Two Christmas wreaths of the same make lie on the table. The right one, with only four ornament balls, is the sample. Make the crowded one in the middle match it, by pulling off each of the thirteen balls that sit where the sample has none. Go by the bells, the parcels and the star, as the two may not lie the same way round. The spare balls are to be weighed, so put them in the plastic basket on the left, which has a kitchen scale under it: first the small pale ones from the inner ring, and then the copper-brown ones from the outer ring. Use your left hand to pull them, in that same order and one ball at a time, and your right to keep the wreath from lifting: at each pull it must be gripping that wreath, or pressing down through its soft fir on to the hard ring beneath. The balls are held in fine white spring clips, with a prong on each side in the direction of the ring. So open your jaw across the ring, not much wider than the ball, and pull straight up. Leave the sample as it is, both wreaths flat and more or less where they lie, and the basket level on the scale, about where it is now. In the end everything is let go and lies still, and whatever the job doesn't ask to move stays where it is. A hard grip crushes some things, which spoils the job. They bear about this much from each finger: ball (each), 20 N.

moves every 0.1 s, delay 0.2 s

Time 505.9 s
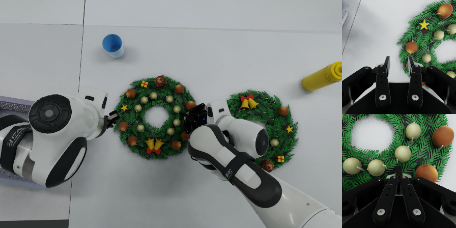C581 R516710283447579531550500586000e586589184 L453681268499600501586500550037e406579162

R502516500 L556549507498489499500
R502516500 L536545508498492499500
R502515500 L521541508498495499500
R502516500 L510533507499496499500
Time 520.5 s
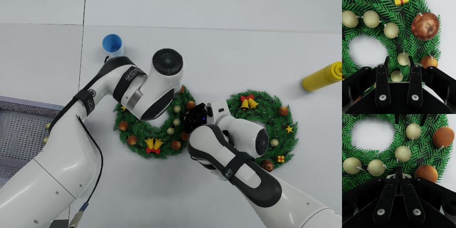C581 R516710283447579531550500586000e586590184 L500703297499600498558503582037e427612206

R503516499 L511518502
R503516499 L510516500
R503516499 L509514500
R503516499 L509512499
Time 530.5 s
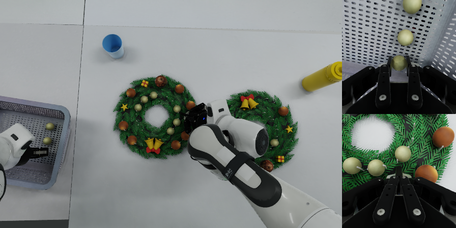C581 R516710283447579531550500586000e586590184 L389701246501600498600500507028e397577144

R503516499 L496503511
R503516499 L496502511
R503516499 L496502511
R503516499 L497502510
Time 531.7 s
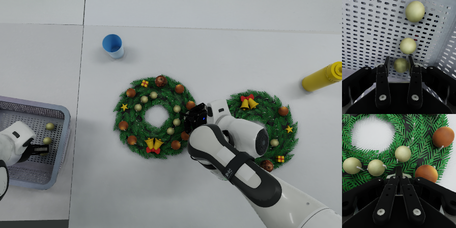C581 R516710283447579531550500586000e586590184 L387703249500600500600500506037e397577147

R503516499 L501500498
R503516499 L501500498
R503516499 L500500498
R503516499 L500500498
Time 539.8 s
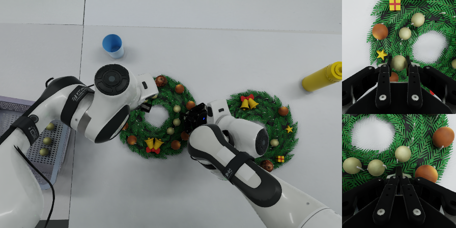C581 R516710283447579531550500586000e586590184 L471693289498600503593503463028e414591188

R503516499 L505503504498500498500
R503516499 L504503504
R503516499 L503502503
R503516499 L501501502
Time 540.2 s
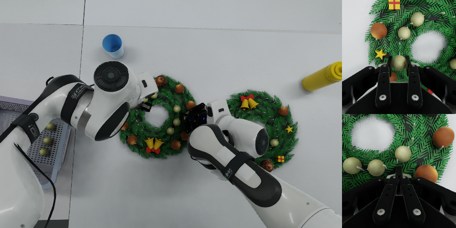C581 R516710283447579531550500586000e586590184 L471694289499600501594501465028e414592189

R503516499
R503516499
R503516499 L499498498
R503516499 L499499498
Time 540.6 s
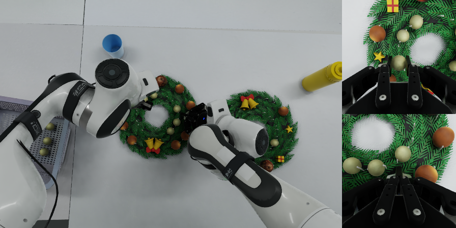C581 R516710283447579531550500586000e586590184 L472695290500600500593500464028e414593191

R503516499 L499499498
R503516499 L499499498
R503516499 L499499498
R503516499 L499499498
R503516499 L498499498
R503516499 L496490498500501500500
R503516499 L494482497
R503516499 L480468494500504500500
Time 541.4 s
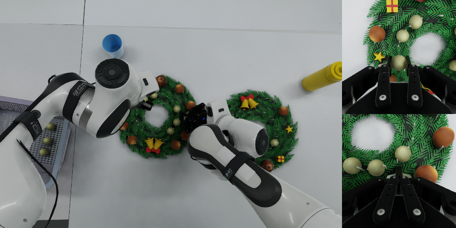C581 R516710283447579531550500586000e586590184 L472695290500600500593500464028e414592191

R503516499 L467457491500506500500
R503516499 L448453486500508500500
R503516499 L433455481501508501500
R503516499 L422465475501509501500
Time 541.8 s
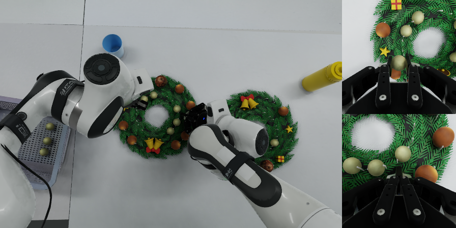C581 R516710283447579531550500586000e586590184 L467687289500600499591499459028e412590187

R503516499 L417473471501509501500
R503516499 L415482469501509501500
R503516499 L415487469501509500500
R503516499 L415493469501509500500
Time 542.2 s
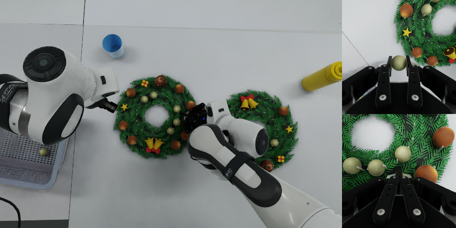C581 R516710283447579531550500586000e586590184 L446675286500600499587499450028e406583176

R503516499 L416497470501509500500
R503516499 L417504471501509500500
R503516499 L418509472502509500500
R503516499 L421519474502509500500
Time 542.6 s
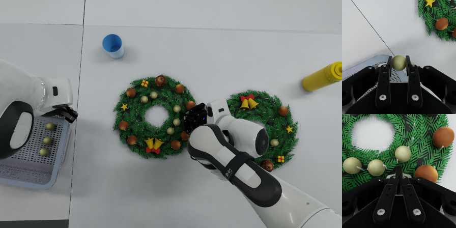C581 R516710283447579531550500586000e586590184 L420672279500600498581499442028e401579164

R503516499 L424527477503509500500
R503516499 L435541480503508500500
R503516499 L444551483503508500500
R503516499 L463556488503507500500
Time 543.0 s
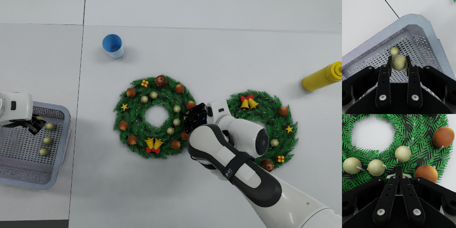C581 R516710283447579531550500586000e586590184 L395677272500600497575498434028e398578158

R503516499 L477556493503507501500
R503516499 L490548499503505501500
R503516499 L496541503502503501500
R503516499 L497532505
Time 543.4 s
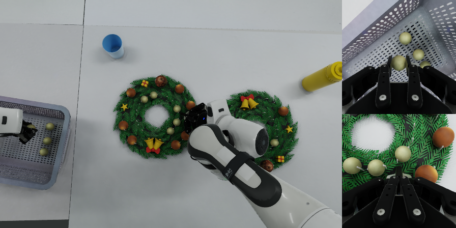C581 R516710284447579531550500586000e586590184 L383691267501600498570498429028e396578159

R503516499 L497525506
R503516499 L497517506502500501509
R503516499 L497512506502500501509
R503516499 L497508505502500501509
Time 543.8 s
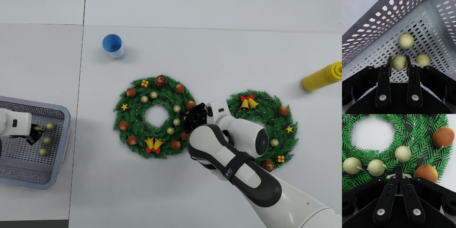C581 R516710284447579531550500586000e586590184 L383700267501600498569498428028e396579163

R503516499 L497506505
R503516499 L497505505
R503516499 L497505505
R503516499 L498505504
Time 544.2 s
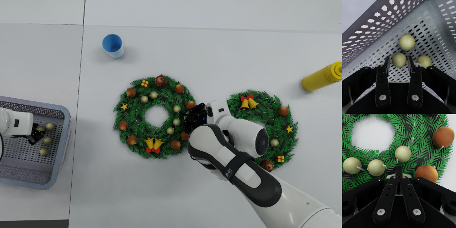C581 R516710284447579531550500586000e586590184 L383702267501600498569498428037e396579164

R503516499 L498504502
R503516499 L499502501
R503516499
R503516499
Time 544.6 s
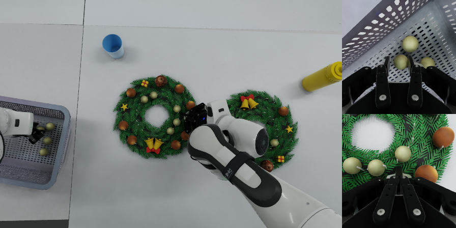C581 R516710284447579531550500586000e586590184 L383703268500600500569499428037e396579165

R503516499
R503516499
R503516499
R503516499
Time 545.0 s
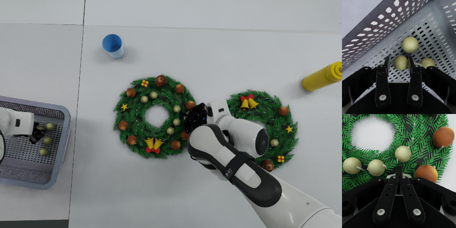C581 R516710284447579531550500586000e586590184 L383703268500600500569499428037e395579165

R503516499
R503516499
R503516499
R503516499
R503516499
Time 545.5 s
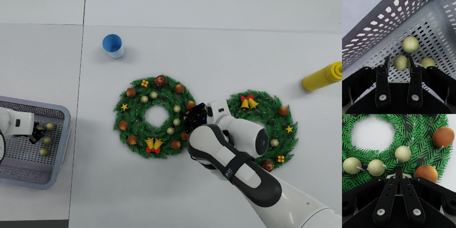C581 R516710284447579531550500586000e586590184 L383703268500600500569500427037e396579165

R503516499 L500489500
R503516499 L500478500
R503516499 L503457501500502500500
R503516499 L506439499500504500500
R503516499 L520428503499507500500
R503516499 L534424506499510500500
